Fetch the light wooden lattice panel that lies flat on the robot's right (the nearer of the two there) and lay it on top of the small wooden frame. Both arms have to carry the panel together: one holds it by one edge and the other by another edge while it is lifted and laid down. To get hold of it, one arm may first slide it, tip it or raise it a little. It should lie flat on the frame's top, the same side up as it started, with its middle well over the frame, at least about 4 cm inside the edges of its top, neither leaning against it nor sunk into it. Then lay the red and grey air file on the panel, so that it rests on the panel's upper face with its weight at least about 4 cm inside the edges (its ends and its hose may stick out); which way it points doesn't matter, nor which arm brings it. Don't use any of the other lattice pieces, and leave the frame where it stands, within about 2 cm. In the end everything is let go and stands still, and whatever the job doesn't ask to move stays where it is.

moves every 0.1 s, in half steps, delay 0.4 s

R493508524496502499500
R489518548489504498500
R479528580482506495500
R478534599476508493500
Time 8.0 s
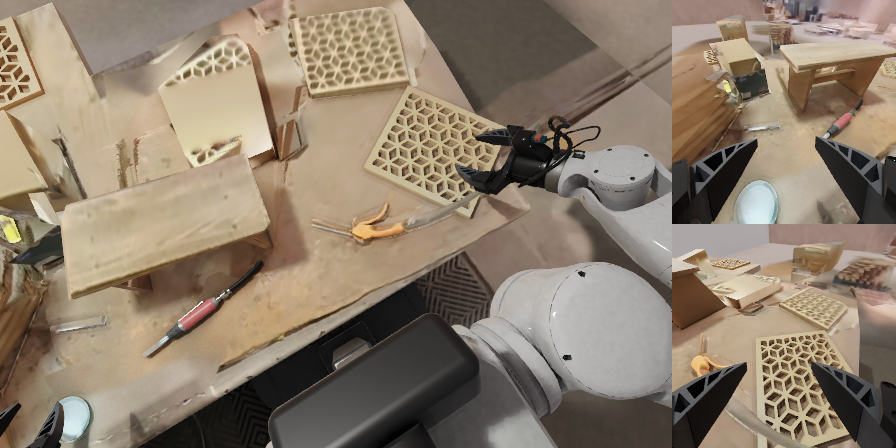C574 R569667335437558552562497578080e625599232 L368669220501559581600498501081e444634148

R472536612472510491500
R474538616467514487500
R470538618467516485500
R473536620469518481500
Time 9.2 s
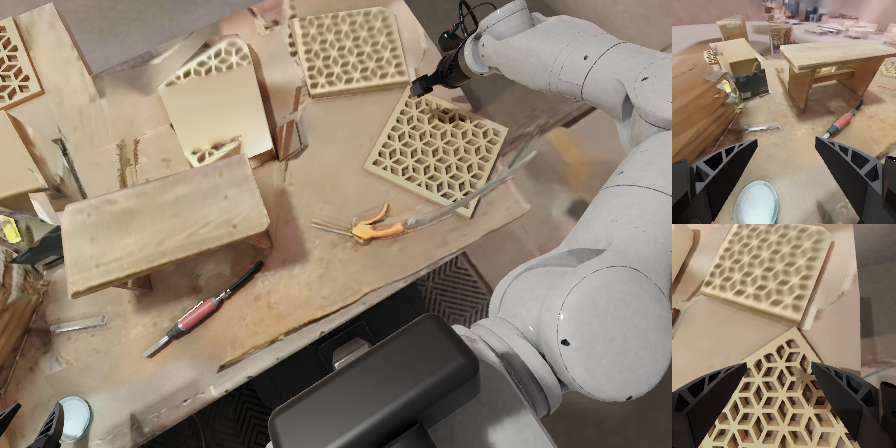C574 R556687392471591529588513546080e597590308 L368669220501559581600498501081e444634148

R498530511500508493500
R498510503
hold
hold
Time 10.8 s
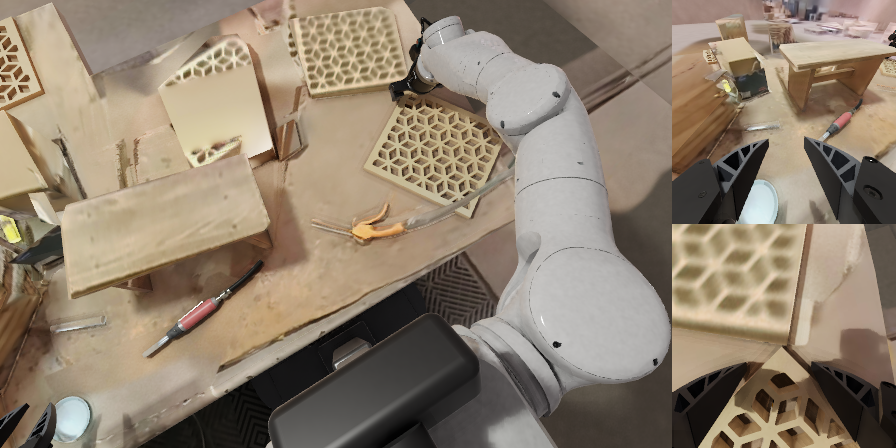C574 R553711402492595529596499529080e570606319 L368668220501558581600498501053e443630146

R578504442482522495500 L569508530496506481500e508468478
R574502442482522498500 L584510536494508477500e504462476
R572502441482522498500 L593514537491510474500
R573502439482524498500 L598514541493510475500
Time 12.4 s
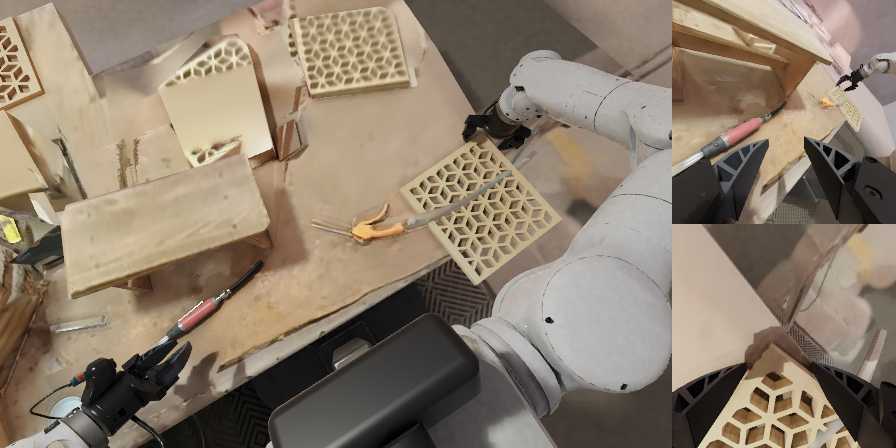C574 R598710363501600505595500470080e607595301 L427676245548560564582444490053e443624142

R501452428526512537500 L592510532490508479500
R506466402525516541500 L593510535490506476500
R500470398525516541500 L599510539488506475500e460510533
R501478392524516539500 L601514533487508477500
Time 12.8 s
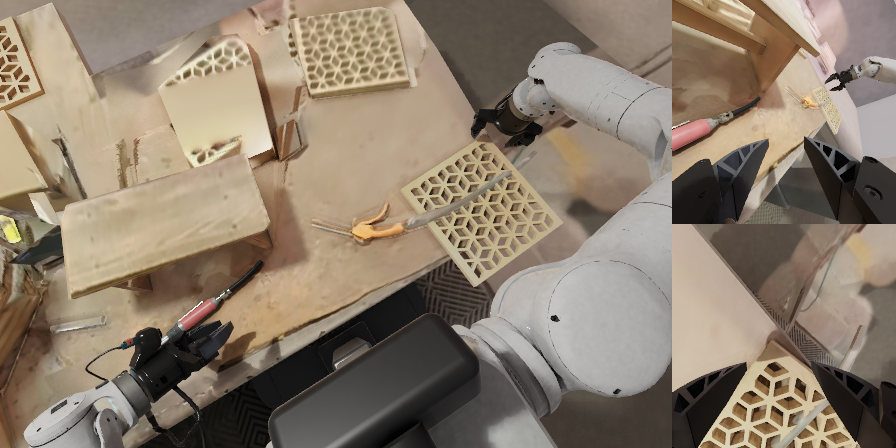C574 R599702361496600509595507469080e614594291 L446679254561555557571430491053e439628146

R503482390524516539500 L601516530487508477500
R503486386523518537500 L601516533487506477500
R504490384521520536500e472492360 L601514533485504475500e485532550
R502496385522520535500e461490376 L601514533485504475500e495536553
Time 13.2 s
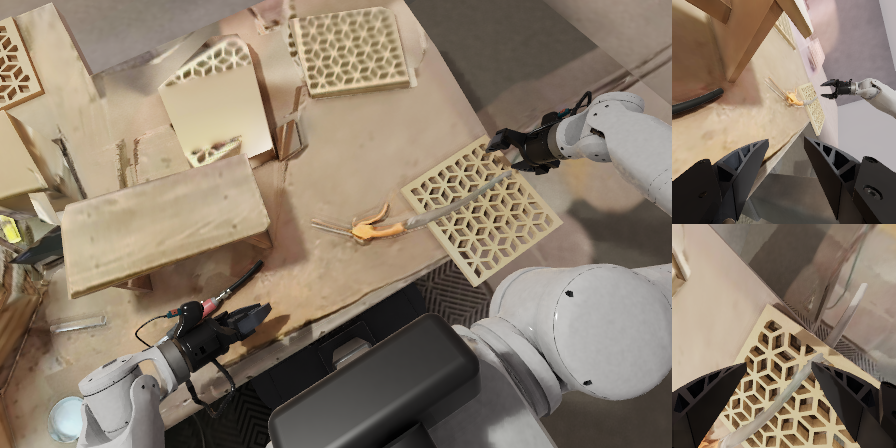C574 R600695343471592528585538465080e626598258 L465680262572548550559420493053e435634153

R501500382521520534500 L598518531484504477500
R498504382519522535500 L598516533486504478500
R500508386521522534500 L603514534485504475500e526544557
R498518390521524534500 L602516531484502477500
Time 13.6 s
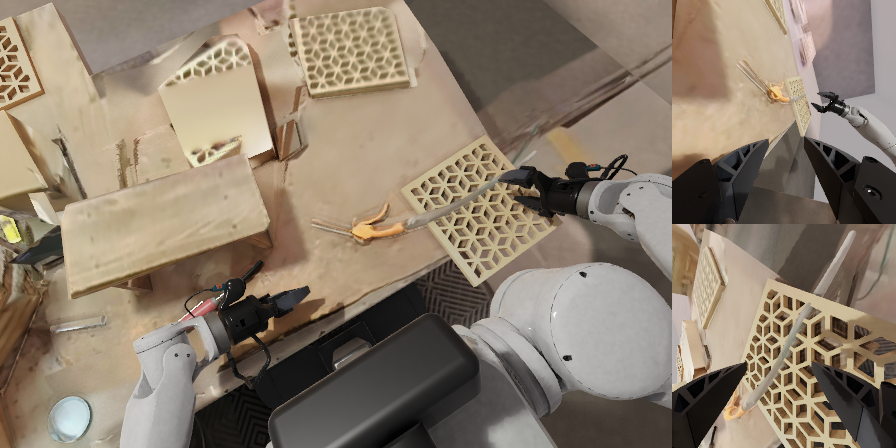C574 R600691322452574547567566465080e623600227 L484683270580540543546411497053e432641164

R496526393522524535500 L601520530483502479500
R495544402522524535500 L596518527486502478500e527528553
R495558409521524534500 L589518522486502481500e515520552
R493568437516520526500 L570522514486502488500
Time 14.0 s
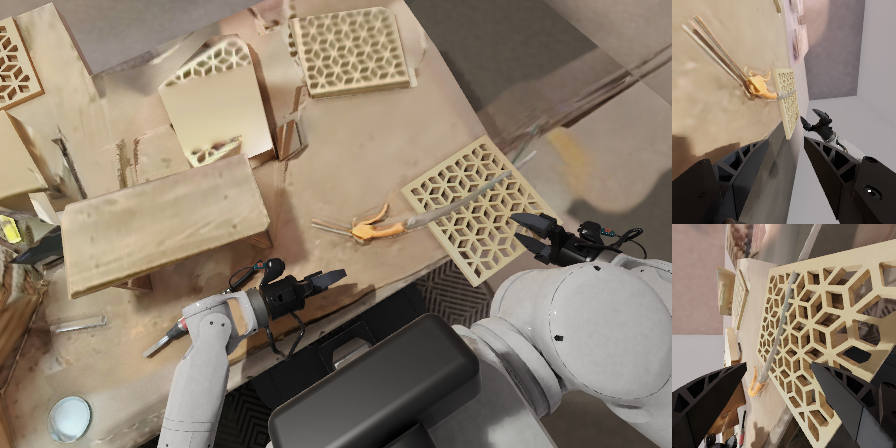C574 R599691299444552565544585470080e614602209 L503685278587532538533406502053e436650176

R497576459514516519500 L563518511488500489500
R497562483510510514500 L550516505491498492500e502504526
R497552491504506508500 L540516501493498495500e487498523
R500526500 L520518492493502500500
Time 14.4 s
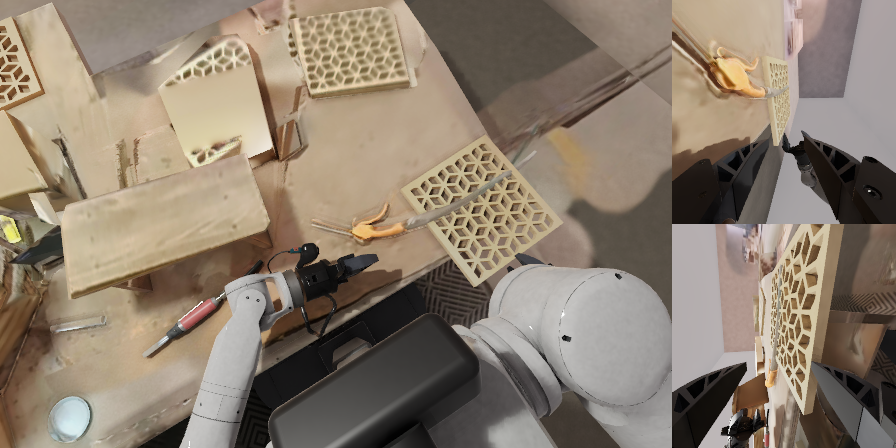C574 R598699280447526580518596481080e605614203 L521688285591524534522403508053e442656187

R499510502 L506514487491500499500
L502512487491498499500
L505512486492498497500
L505512486492498497500
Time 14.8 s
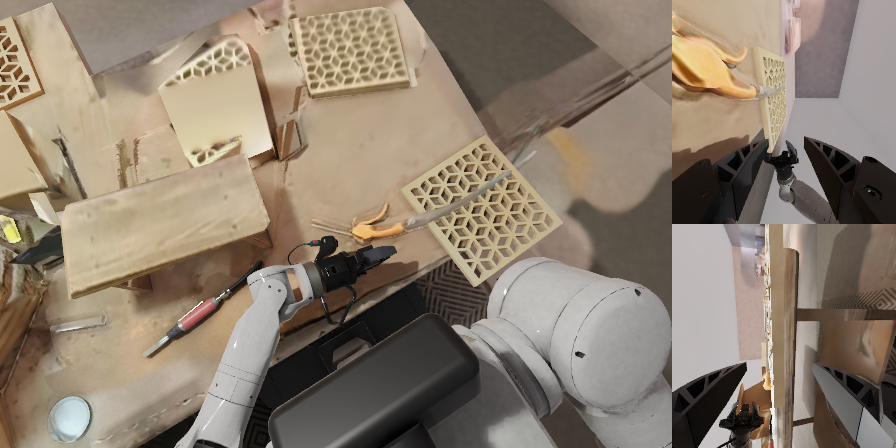C574 R598710276451517585508599486080e601628208 L529689289592521534519402509053e443657193

L503514485491498499500
L502510489
L502504494
L501502496
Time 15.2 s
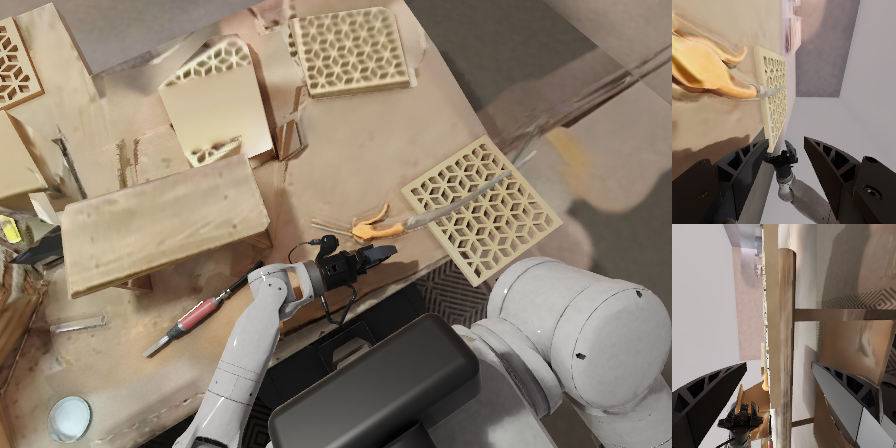C574 R598711276451516585508599486080e601629209 L530689289592521533519402509053e443657194

hold
hold
hold
hold
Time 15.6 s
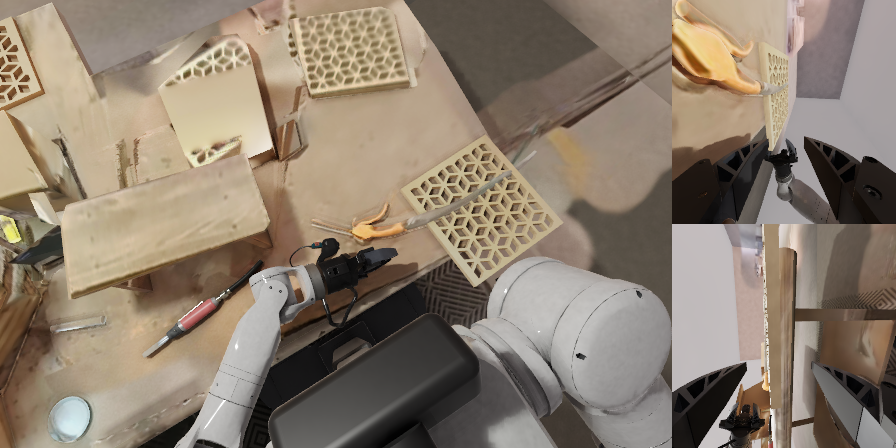C574 R598711277450516585508599486080e601629209 L530690287592521533518402512053e443657193

R501498516508500506465
R503494534518498512465
R490498556515496510477
R479504566508498506495
R473500557
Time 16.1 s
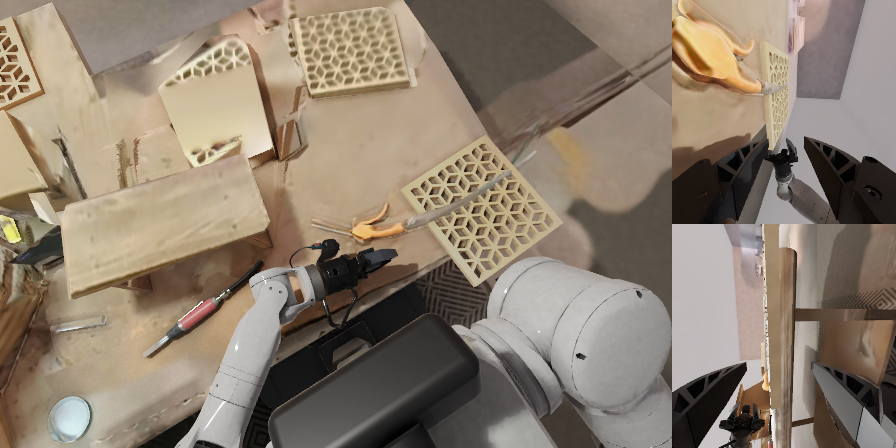C574 R598710277450515586508599487074e601630210 L530690287592522533518403513053e443657193

R476500546
R489498524
R495498507
hold
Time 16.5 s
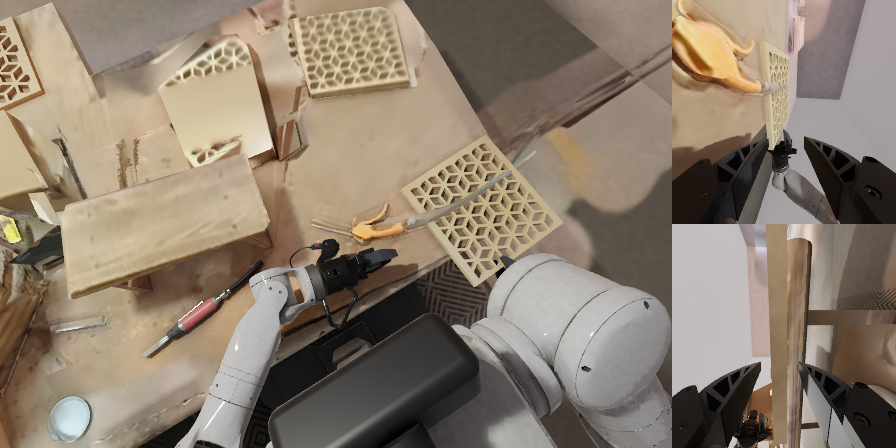C574 R595710287448504585502600496046e600636216 L530690287592522533518403513053e443657193

hold
R500500500498500499460
R500500500498500499460
R503500499500500500467
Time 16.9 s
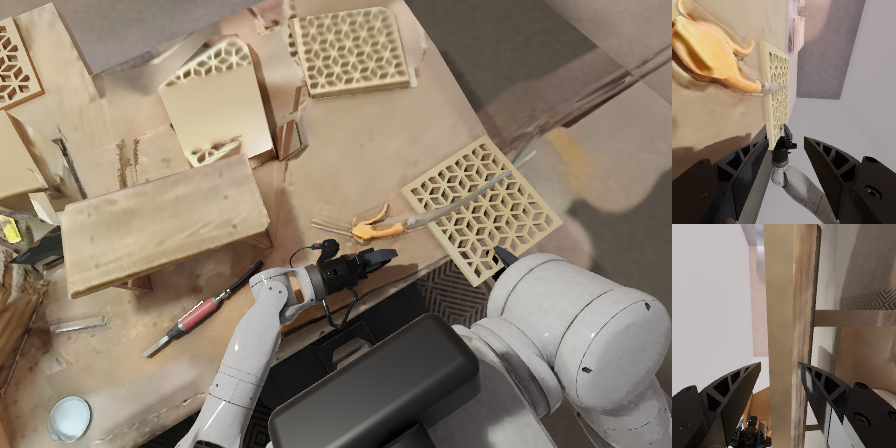C574 R593710292448504585502600497046e600637217 L530690287592522533518403513053e443657193

R501502498500500500483
R501504498498500499483
R501502498498500499483
hold
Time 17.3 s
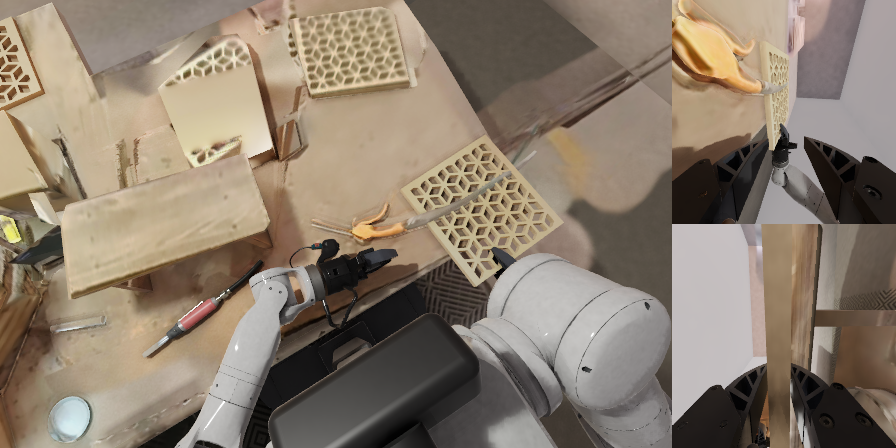C574 R593710292448504585502600497017e600637217 L530690287592522533518403513053e443657193

hold
R497484498497500505490
R494464498494502513490
R483442493491504520490 L523502506500504500500e486498527
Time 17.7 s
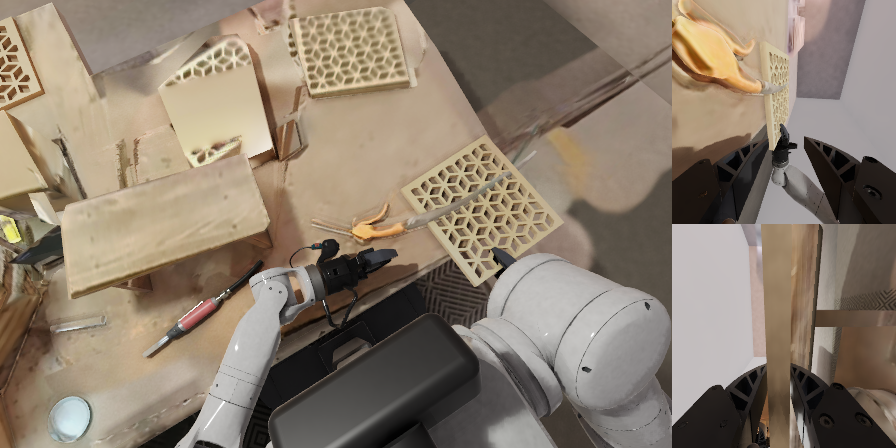C574 R593709292448503585502600497017e600636216 L530690287592522533518403513053e443657193

R472430491489504526490 L545506512500506500500e493500546
R453442484494504523490 L562510519500510500500
R438458481497506515490 L571506524499510497500
R439478483500508510490 L563504521499508497500
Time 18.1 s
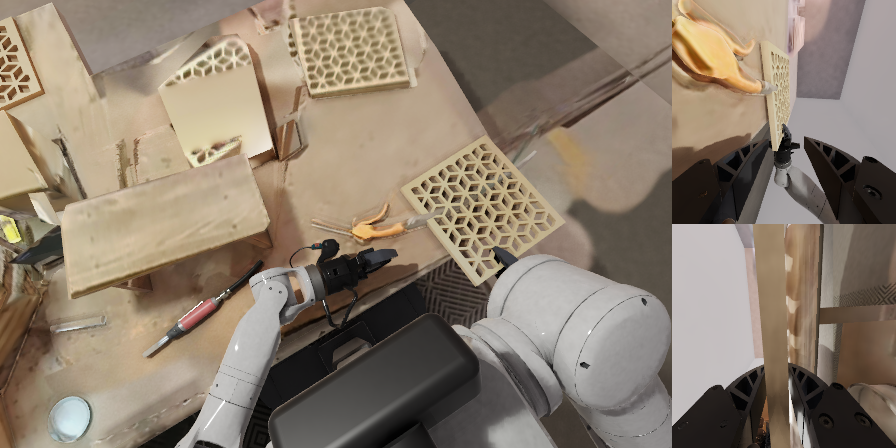C574 R592706292449505586496600492017e600633213 L531690287592521533518403513053e444657194

R449488487501506506490 L551502518501506498500e512500550
R470492494 L528500509e499496533
R488492499 L508500506
R497494501
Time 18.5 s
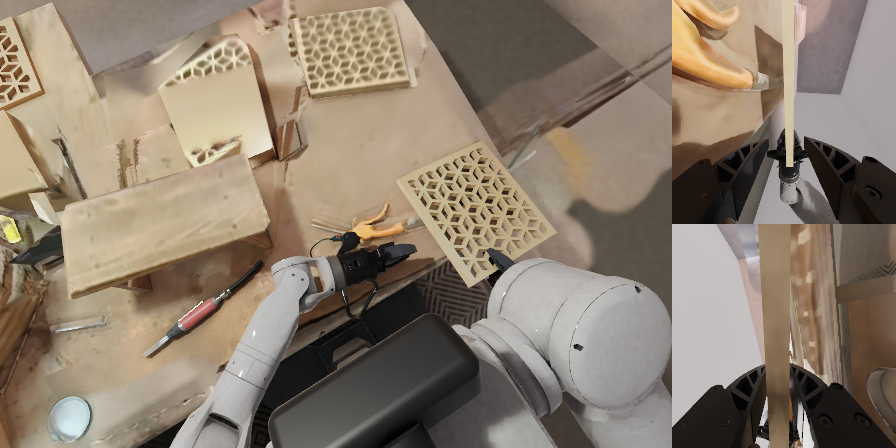C574 R583698288452504587484598486016e598625203 L542693290594521528518403513053e446658203

R497494501
R497494501
R499494502
R499494502
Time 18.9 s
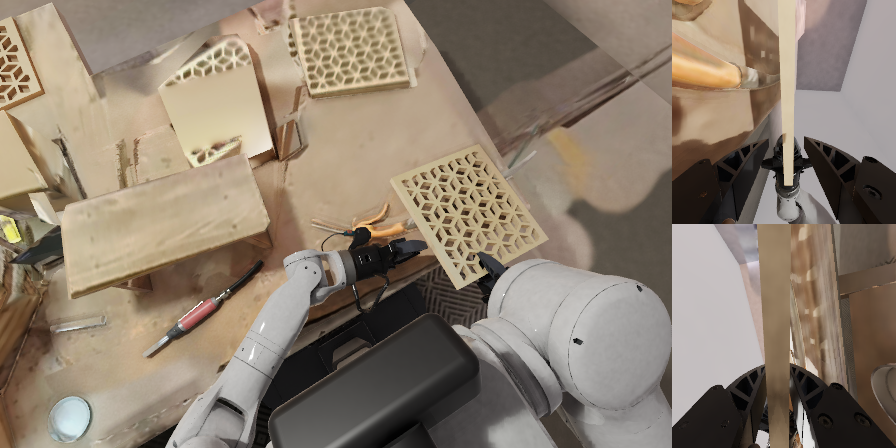C574 R578697287454504588482598487016e594624199 L547693291594521526518402512053e447658208

R499494502
R499496502
R499496502
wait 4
L519504508500498500494
L535508517500494500494
L552510523500492500500
L558514525500492500500
L551510521500494500500
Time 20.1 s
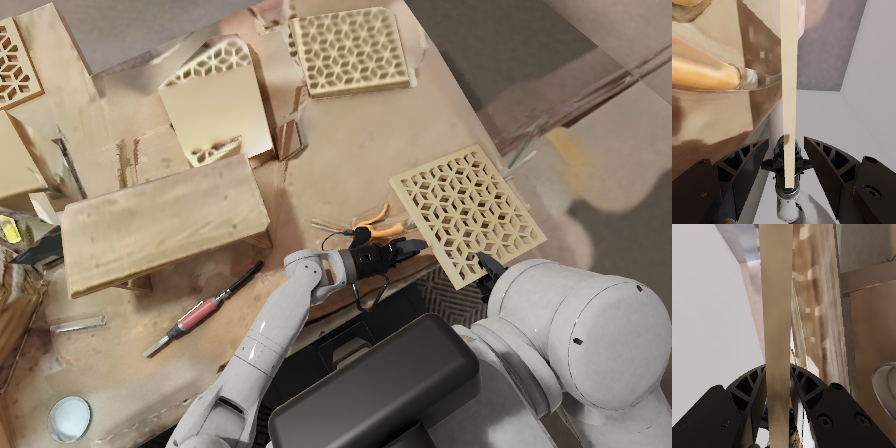C574 R578697287453503588482597487016e594624199 L548693292594521526518402512052e448658208

L542506517500494500500
L520504509
L509502501
hold
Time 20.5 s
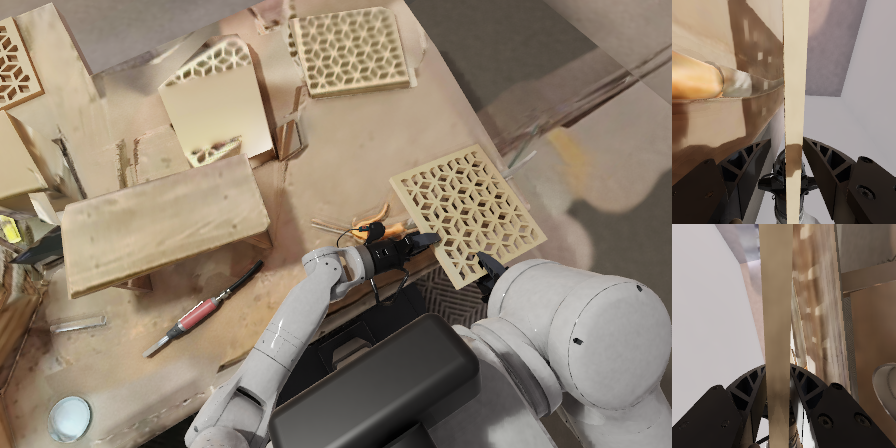C574 R578696287453503588482597487016e594624199 L557696297593521531518402512048e455659211

hold
hold
hold
L500500500500500500460
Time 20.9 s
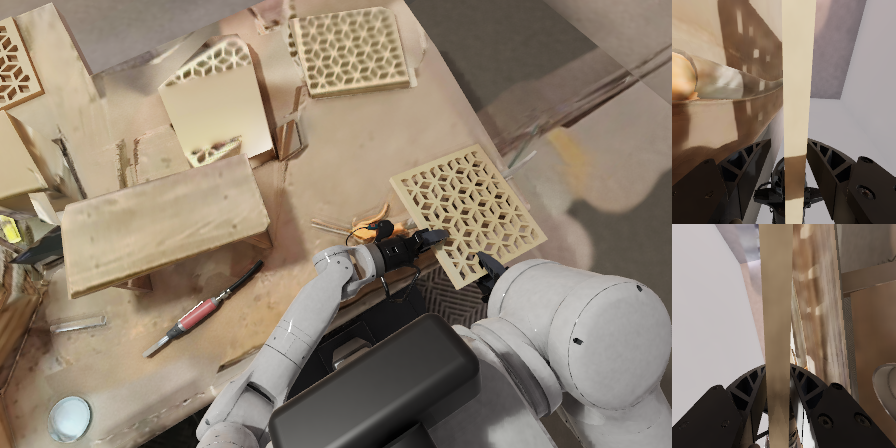C574 R578696287453503588482597487016e594624199 L561696299592521533518402513048e458660213

L500500500500500500460
L500500500500500500467
L497506498499500502486
L497504498499500502486
L498504499499500502486
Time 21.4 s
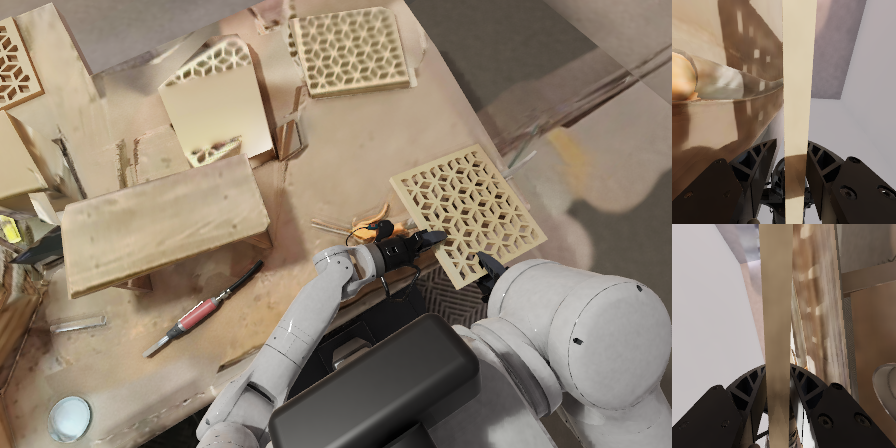C574 R578697287453503588482598487016e594624199 L561696299592521533518402513025e458660213

L498504499
L498504499
R497474501 L494480498
R493450500 L491456499
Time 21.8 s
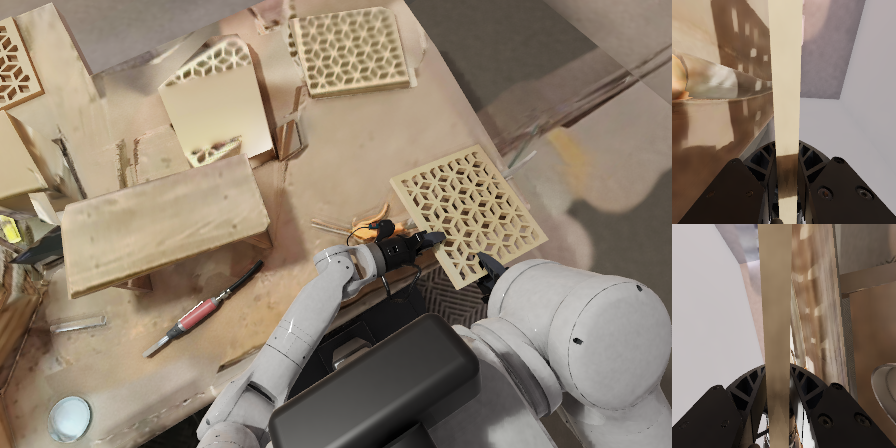C574 R578697287453504588482598487016e594624199 L561695299592521533518402513016e458660213

R467436499508492503490 L462436491506492502490
R442432496513482506490 L434430484511482505490
R417440494513478506490 L407438477511478505490
R405448493514478505490 L396446475511478505490
R397456495514478505490 L387454474512476503490e449478402
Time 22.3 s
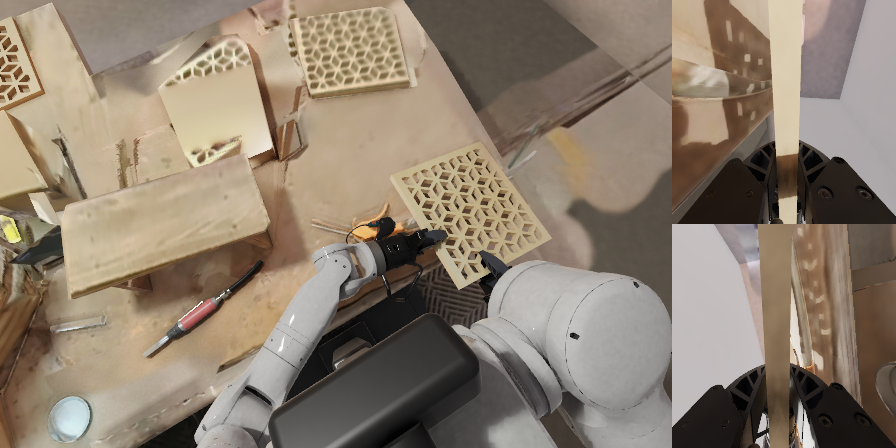C574 R577691287453503588482598487016e594620197 L560689298592521534518402512016e456660210

R397458495512478503490 L386460475512476503490e456470402
R393462497511478502490 L383466476511478502490
R390464497512478501490 L382468477509478501490
R387466498510478500490 L379470478509478501490
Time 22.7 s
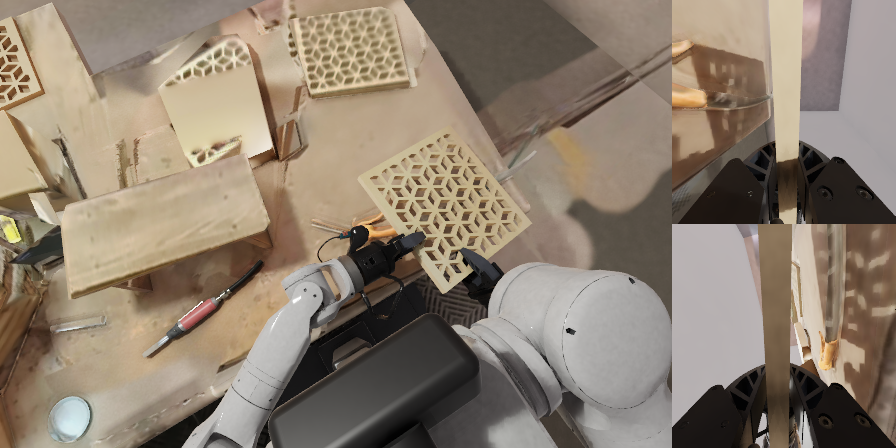C574 R560679285440493580480598494016e595616195 L542676295585520548520402506016e446658194

R386466500510478500490 L381472479507478500490
R386466500509480497490 L381474479508478498490e461438430
R385468501509480497490 L379476478507478497490e468434434
R385468501508478496490 L378480480505478496490
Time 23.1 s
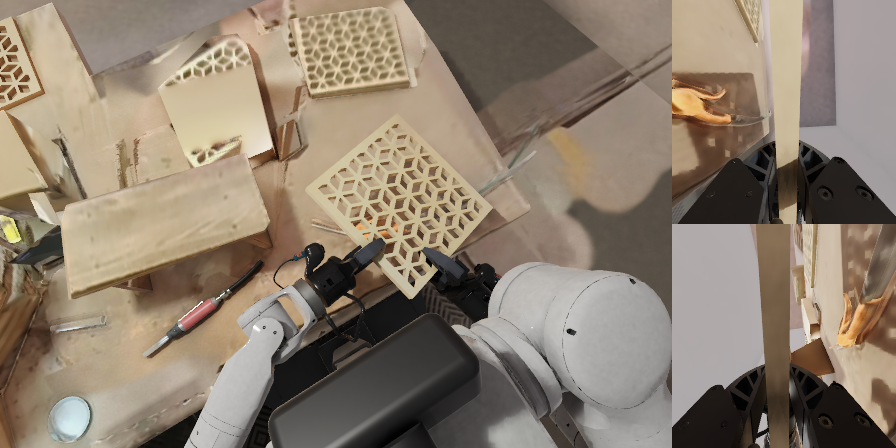C574 R538672284428487568480598498016e594618195 L519668290576516563519402501016e436650177

R384468503508478496490 L380480481505478496490
R383466505506478495490 L382480482503478495490
R383466505506480495490 L379482482505476493490
R382468506506478492490 L380484483503476492490
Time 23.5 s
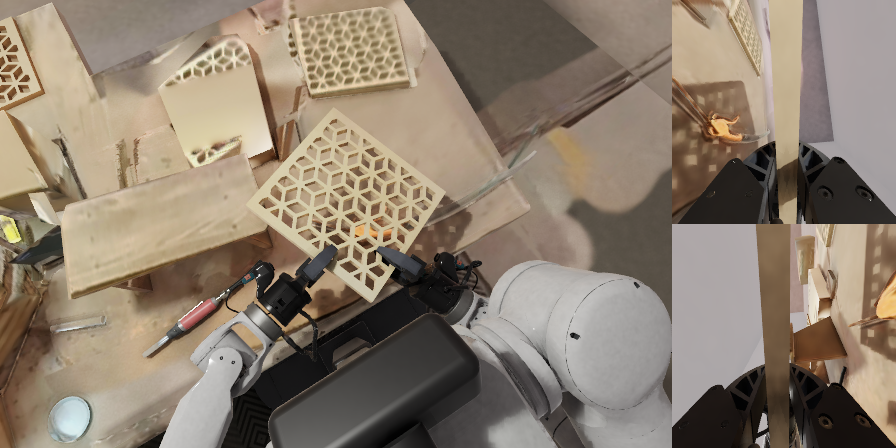C574 R515666284418485555482598501016e593622197 L495662287566510575517401498016e428637164

R382470506504478491490 L380488483501476491490
R382472509504478491490e445570535 L383490483500476490490e496452473
R382476509502478489490e435572542 L385494484498474489490e506466473
R399486513501478488490 L403506486497474486490
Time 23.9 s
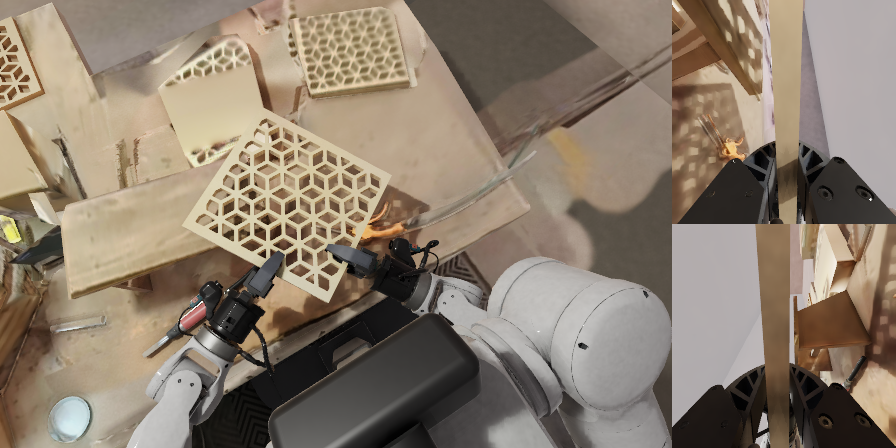C574 R492660284409488541487599502016e589631201 L471657283553504585512401497016e421623156

R415496514498478489490 L419516491497476486490
R449516511497488493490 L453532494498486492490
R477526509e505520535 L478538497499494497490
R494526505e522508527 L493534500
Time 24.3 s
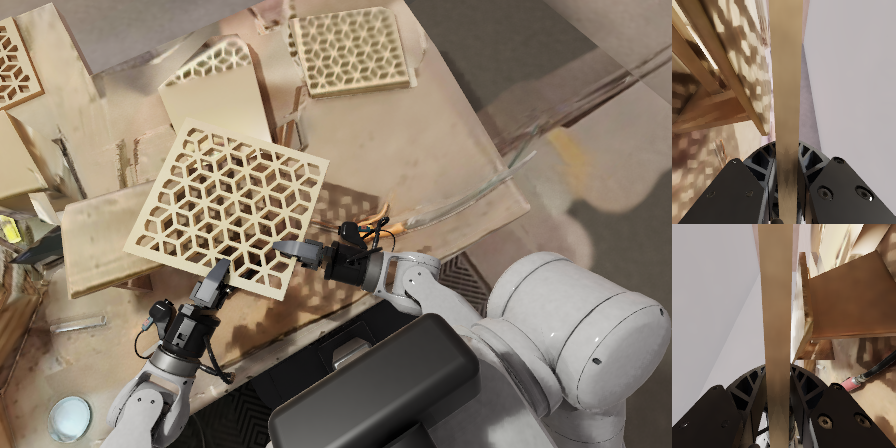C574 R468657284403495524496600501016e580644209 L448655281538500592505400498016e420615152

R497516505 L497524501
R497504508 L497514501
R497498508 L497506501
R498496506 L497504501
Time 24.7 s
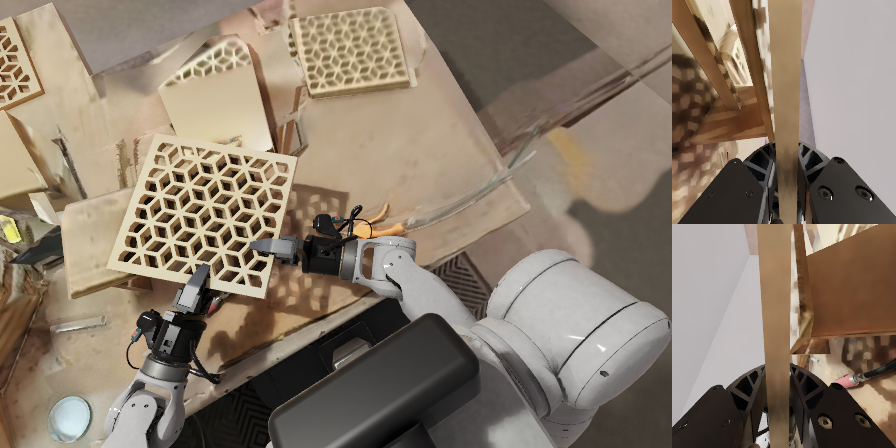C574 R460661285401501516501600500016e575651216 L440661280530499595500400499016e422616151

R498496506 L498504499
R498496506 L498504499
R498496506 L498504499
R498496506 L498504499
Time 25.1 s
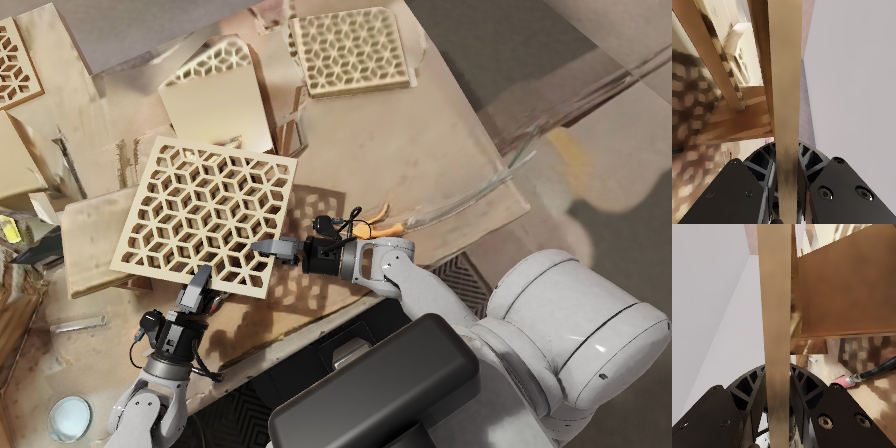C574 R460663285401500516500600500016e576652218 L440663280530499595500400499016e422618151

R499496504 L498504499
R499496504
R499496504
R501496503
L500504500
L500504500
L501504498
R499498502502500501530 L499504497498500499540
R499498502502500501530 L499504497498500499540
R499506497499498497524 L501504498498500499535
R501520491497498493505 L502496501500500500515
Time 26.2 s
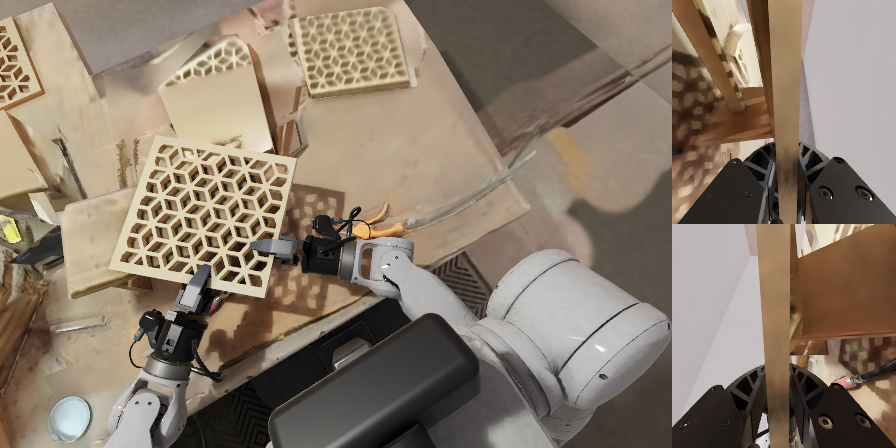C574 R459663285401500516500600500016e576652219 L440662280530499595500400499016e422618151

R501518491 L502494501
R500514493 L502494501
R499510497
R499508497
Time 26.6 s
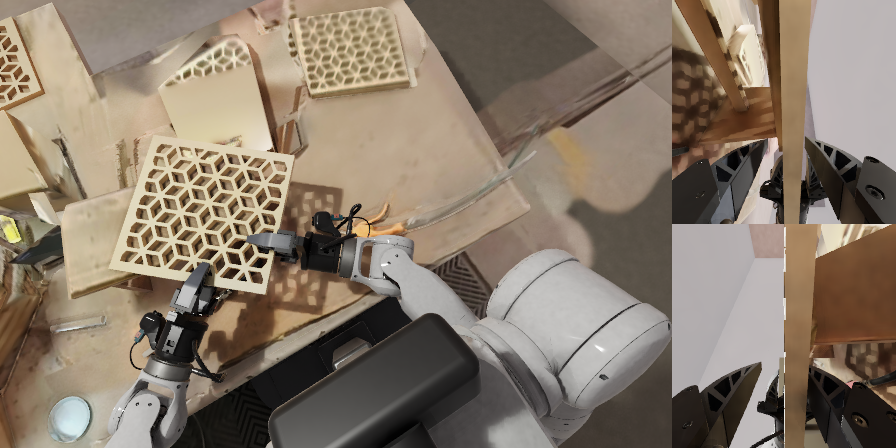C574 R459660287402497517497600501045e576652219 L439664279530501595500400501056e422618151

R519504494 L494498481
R539502493 L487500462
R567502490 L480506433501504506500
R584502487 L476510415499508512500
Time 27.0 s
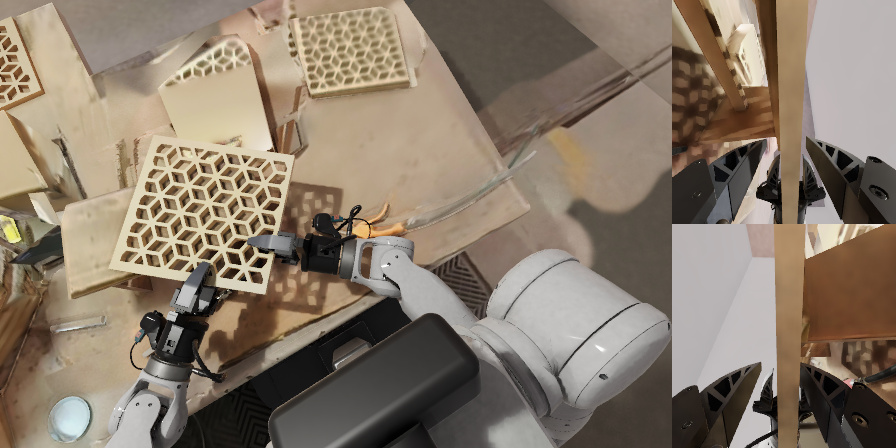C574 R459661286401499517499600500045e577652218 L440663279530500595500400500058e422617151

R585504486e579454494 L471522422498520528500
R580502487e576452499 L471528436501530542500
R564502488 L466528455503534548500
R549502492 L466530465505534549500
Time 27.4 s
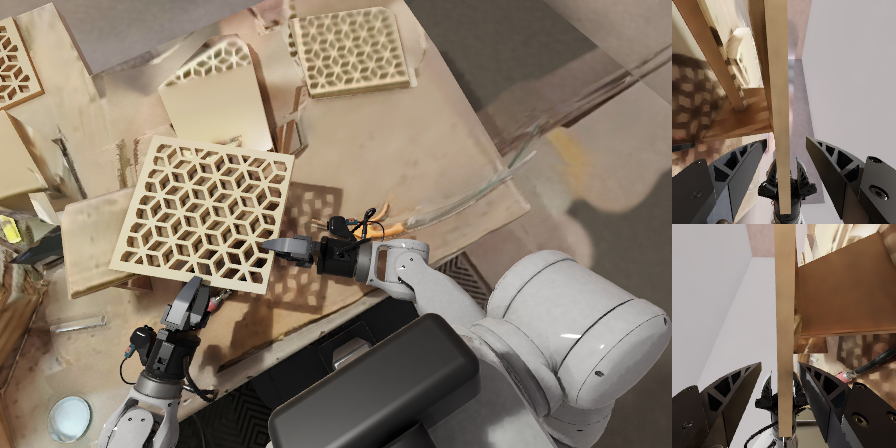C574 R469662284401499517499600500045e583648216 L436662271531498595503400497058e421611149

R527500496 L464530475507534551500e469490532
R508500498 L465530481508534549500e466490535
L463530487510534548500
Re510498510 L467534487508536549500
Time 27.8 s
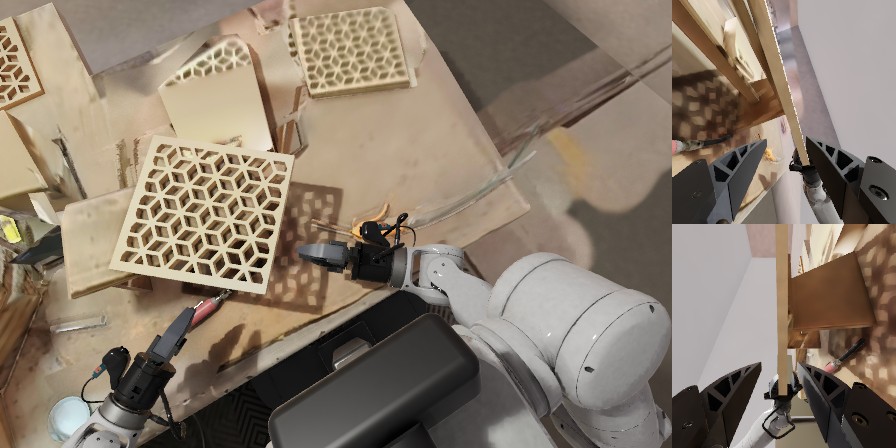C574 R483662282401499517499600500045e595640215 L431667259550508586530405492058e416603151

Re512498511 L468536490508536549500
L468536493508536549500
L467536495509536550500
L466530503515534549500
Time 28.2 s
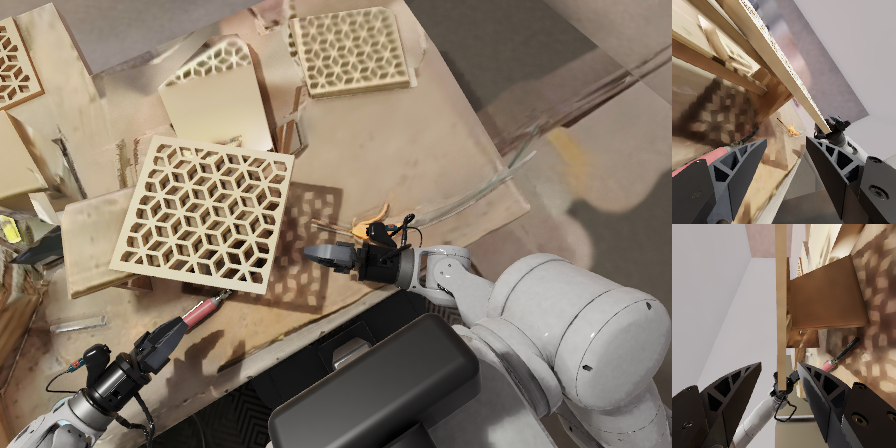C574 R485662282401500517500600500045e597638214 L425673254564524573557422475058e409600158

L471534507514534546500
L475538505514534546500
L480540511514532546500
L487546508513532545500
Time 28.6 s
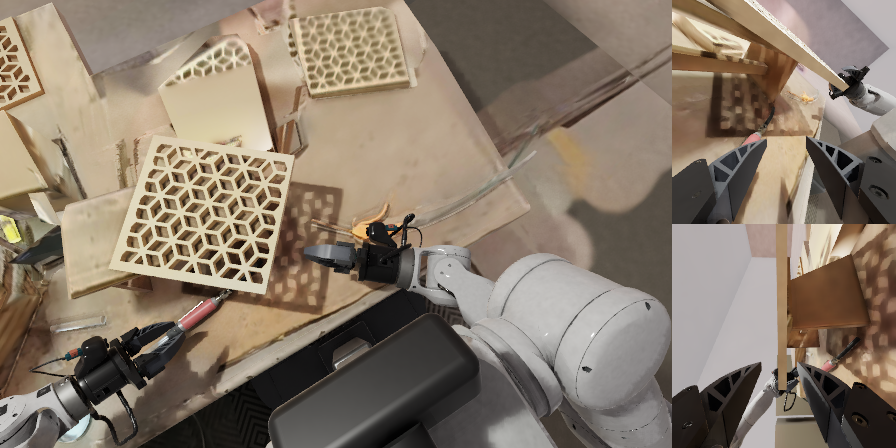C574 R485662282401500517500600500045e598637215 L419682251570545556571447454058e405599164

L499544512513530541500
L505542513512526535500
L514534512509520526500
L520530514506514519500
